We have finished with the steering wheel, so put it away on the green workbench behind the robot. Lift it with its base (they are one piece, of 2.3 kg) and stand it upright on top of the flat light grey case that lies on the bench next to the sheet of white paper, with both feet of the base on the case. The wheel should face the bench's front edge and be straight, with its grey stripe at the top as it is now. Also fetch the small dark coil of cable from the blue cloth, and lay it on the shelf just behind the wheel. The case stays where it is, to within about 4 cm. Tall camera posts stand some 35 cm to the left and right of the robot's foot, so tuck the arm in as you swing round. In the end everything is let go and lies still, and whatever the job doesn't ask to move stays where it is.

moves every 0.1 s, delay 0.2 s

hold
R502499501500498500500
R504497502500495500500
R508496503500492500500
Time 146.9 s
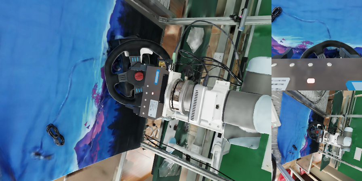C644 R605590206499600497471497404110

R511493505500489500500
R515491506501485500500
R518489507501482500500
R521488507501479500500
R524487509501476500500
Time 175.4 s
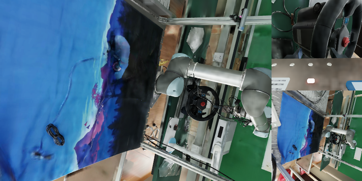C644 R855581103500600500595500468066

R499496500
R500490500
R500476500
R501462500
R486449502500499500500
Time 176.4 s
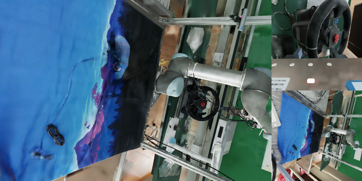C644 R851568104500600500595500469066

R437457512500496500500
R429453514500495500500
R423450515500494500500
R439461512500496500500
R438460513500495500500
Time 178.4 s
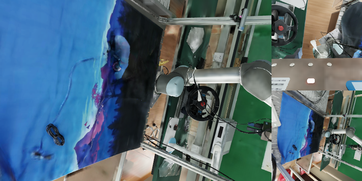C644 R772515120500600500599500489066

R467490508
R472495507
R474497507500498500500
R475498506
R476499506
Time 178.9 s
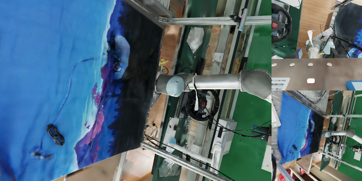C644 R757509123500600500600500493066

R477499506500498500500
R477500506
R477500506
R476500505500498500500
R476500505
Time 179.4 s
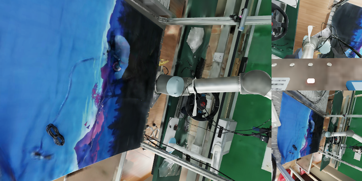C644 R750508124499600500600501495066

R476500505
R477500505500498499500
R477500506
R477500506
R476500506500498500500
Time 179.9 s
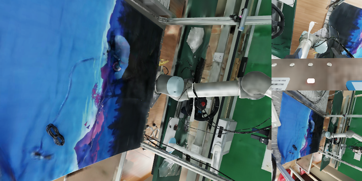C644 R742508126500600500600500496066

R476499505
R476499505500498500500
R476499505
R477499505500498500500
R477499506
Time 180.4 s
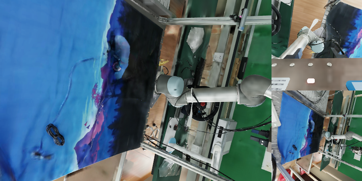C644 R735508128500600500600500498066

R477500507
R477500508500498500500
R477500509
R477500509
R478500509500498500500
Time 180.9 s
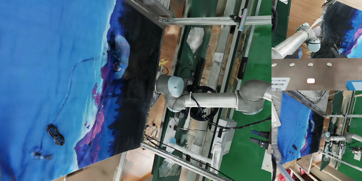C644 R728508130500600500600500500066

R478500508
R478500508500498500500
R478500508
R479500508500498499500
R480499508
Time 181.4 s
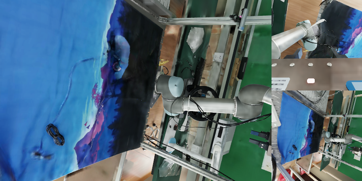C644 R721508132500600500600500502066

R481499507
R482499507500498500500
R484499506
R486500505
R487500505
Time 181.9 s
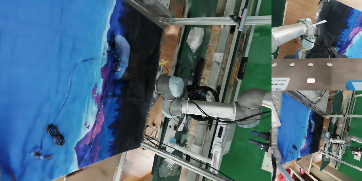C644 R715508135500600500600500504066

R488500504
R489500504
R485494507500499500500
R480488510
R483488509
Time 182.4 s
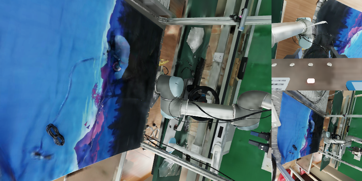C644 R712508136500600500600500505066

R488490507
R493494504
R496497502
R498498501
hold
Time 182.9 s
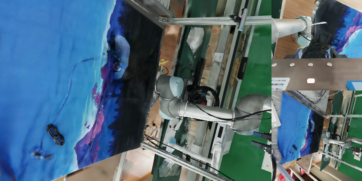C644 R708506138500600500600500506066

hold
hold
hold
hold
hold
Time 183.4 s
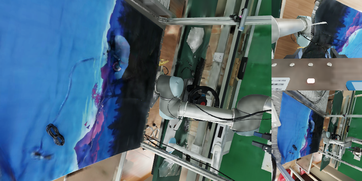C644 R707505139500600500600500506066

R496501500499499500500
R483503500
R462506502500498500500
R437511503500497500500
R410518505500496500500
R385527507500495500500
R364539509500494500500
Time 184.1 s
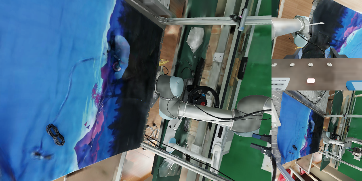C644 R699506139500600500600500507066

R390534508500495500500
R379545510500495500500
R368559512500494500500
R393550510500495500500
R379567512500494500500
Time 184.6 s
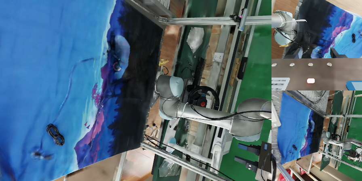C644 R664516141500600500599500512066

R411552510500496500500
R396571513500495500500
R383591516500494500500
R404578513500495500500
R395597516500494500500
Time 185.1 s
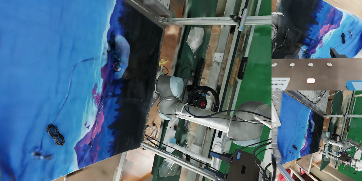C644 R631533145500600500598500518066

R424574512500495499500
R416594514500494499500
R412613517501493500500
R429595514501495500500
R427611516501494500500
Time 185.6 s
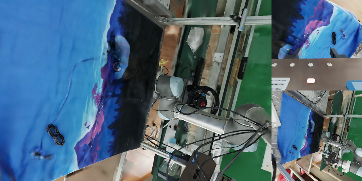C644 R602559149500600499597500524066

R432620517500494500500
R448597514500495500500
R451607515500495500500
R457610515500494500500
R462615514500494500500
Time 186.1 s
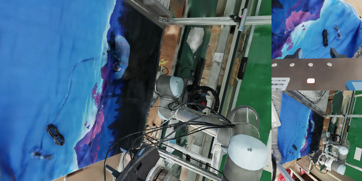C644 R581591154500600500596500529066

R468614514500494500500
R476603512500495500500
R483586510500496500500
R489563507
R494541505
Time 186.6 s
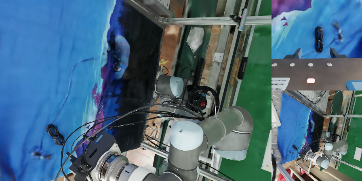C644 R570624158500600500594500535066

R497524503
R499513501
R500507501
R500504500
R501502500
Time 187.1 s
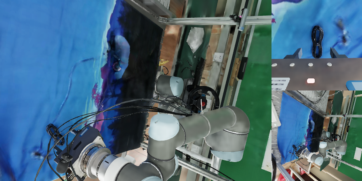C644 R567636159500600500593500537066

hold
hold
hold
hold
hold
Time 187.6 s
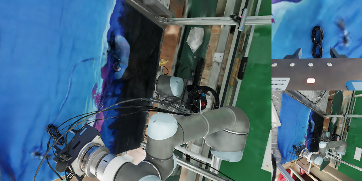C644 R568637159500600500593500537066

R500502500
R500506500
R500509500
R499511500
R500512500
R500512500
R500510500
R500510500
R500509500
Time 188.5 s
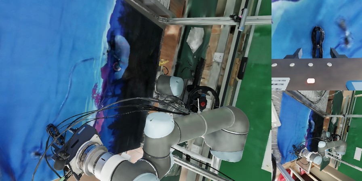C644 R568640159500600500593500537066

R500509500
R500508500
R500507500
R500507500
R500506500
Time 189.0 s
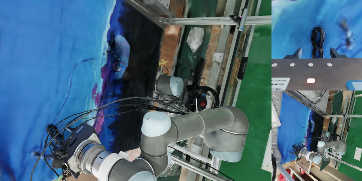C644 R568642159500600500593500537066

R500506500
R500506500500500499500
R500506500
R500506500
R499505500
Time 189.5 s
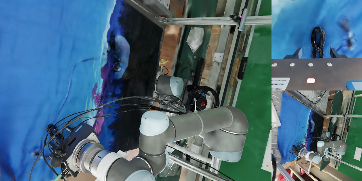C644 R568643159500600500593500537066

R499505500
R499504500
R499504500
R499505500
R499504500
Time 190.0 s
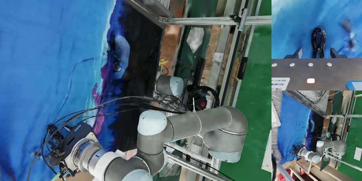C644 R568645159501600500593500537066

R500504500
R500503500
R500502500
hold
R500501500500499500460
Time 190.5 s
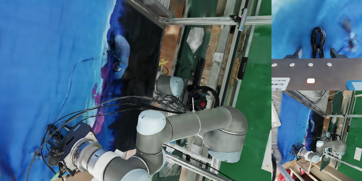C644 R568646159500600500593500537066

R500501500500499500460
R500501500500499500460
R500500500500500500465
R500500500500500500472
R500500500500500500472
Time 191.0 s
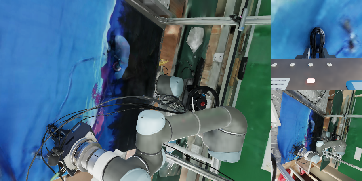C644 R568646159500600500593500537029

R500500500500500500472
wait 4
R503495500
R506490499
R518481497500502500490
R529472496500504500490
R546462493500506500490
R560454491500507500490
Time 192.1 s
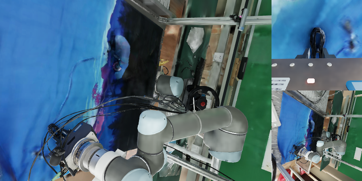C644 R569645159501600500593499537029

R571449489500508500490
R557459490500506500490
R561458490500507500490
R564456489500507500490
R571451488500508500490
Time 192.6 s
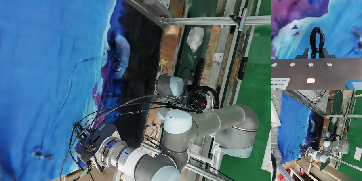C644 R586632157501600500595499530029

R557461490500506500490
R561458490500506501490
R564457490500507501490
R571452489500508501490
R577448487500508500490
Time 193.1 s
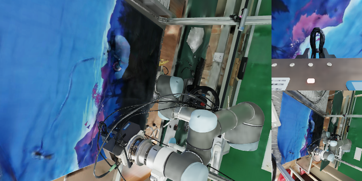C644 R602621154501600500597499524029

R561459490500507500490
R562458489500507500490
R565457489500507500490
R571452488500508500490
R577448487500508500490
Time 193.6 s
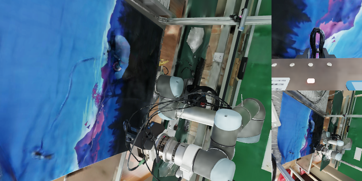C644 R624606151501600500599499516029

R561459490500506500490
R563458489500506500490
R565457489500507500490
R571451487500508500490
R557460490500506501490
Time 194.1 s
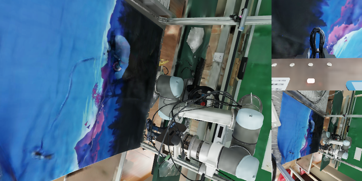C644 R644593147501600500600499509029

R560458489500507501490
R563456488500507501490
R570451487500508501490
R577447485500508500490
R561458488500506500490
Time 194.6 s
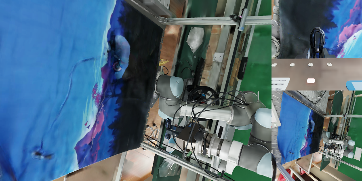C644 R663580144501600500600499501029

R563457487500507500490
R559460488500506500490
R559460487500507501490
R559460487500507501490
R558460487500506501490
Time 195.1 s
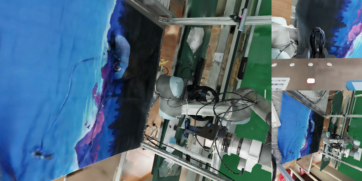C644 R680568140501600500600499494029

R558460486500506500490
R558460485500506500490
R558460484500506500490
R557460484500506500490
R557460484500507501490
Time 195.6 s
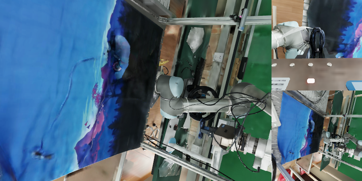C644 R699555135501600500599499487029

R557460484500507501490
R557460484500507500490
R557460484500506500490
R557460485500506500490
R557460486500506500490
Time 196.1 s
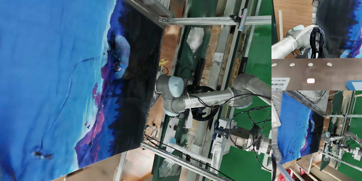C644 R716543130501600500598499480029

R558460487500506500490
R558461488500506500490
R558461489500506500490
R558461490500507500490
R559461491500507500490
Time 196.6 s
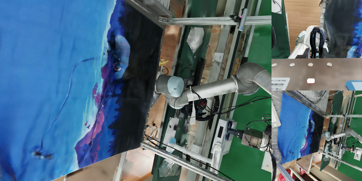C644 R733531126501600500597499474029

R559461492500507500490
R559461493500506500490
R559460494500506500490
R553464495500505501490
R548468496500505501490
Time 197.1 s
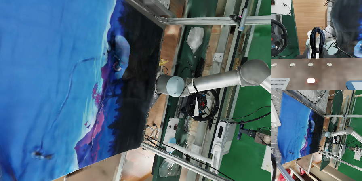C644 R750520122501600500594499467029

R534478498500504500490
R522486499
R513492500
R507496500
R504498501
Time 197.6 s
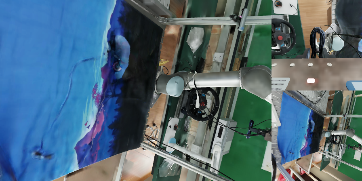C644 R762512121500600501593500463029

R502498501
hold
hold
hold
hold
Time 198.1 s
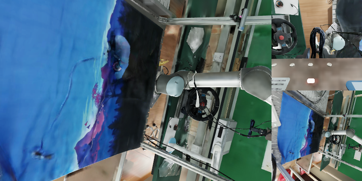C644 R764511121501600500593499462029

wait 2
R502502494
R510504477499499500490
R525509453497499499490
R548516426496498499490
R577526404495498497490
R569523420496498497490
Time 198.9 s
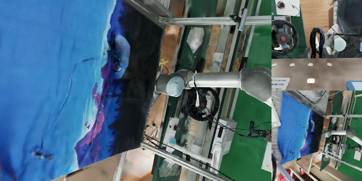C644 R766511116501600499593499463029

R598534413496497496490
R578527438498498497490
R611539434497497496490
R589532453498498497490
R626546452498498495490
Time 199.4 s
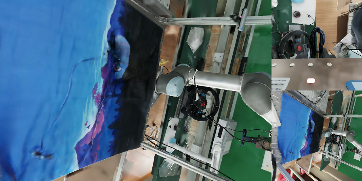C644 R788519091504600495594494465029

R600538467498498496490
R638553473498498494490
R608543483499498495490
R642557495499498494490
R610545500500498496490
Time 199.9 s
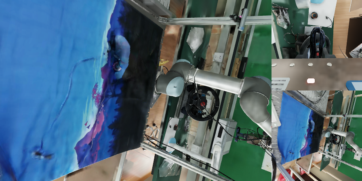C644 R821530077509599493594489467029

R637559515500498494490
R605546516500498496490
R623557530501498495490
R593544526501498496490
R603550537501498496490
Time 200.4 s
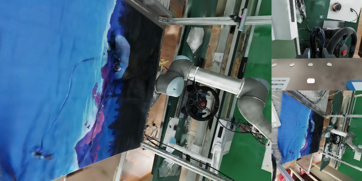C644 R854544077514599492594485469029

R598549542501498496490
R584543540501498496490
R561532531501499497490
R538521521
R520512512
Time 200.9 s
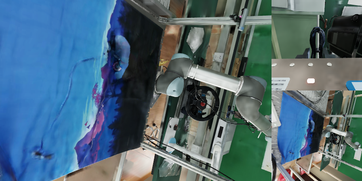C644 R884558086518598493594481471029

R510507506
R505504503
R503503502
R502502501
hold
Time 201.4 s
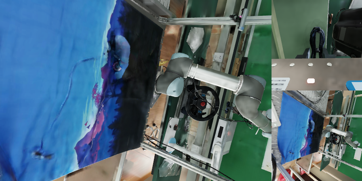C644 R893563091520598494593479471029

hold
hold
R499502500
R500503500
R500505500
R500505500
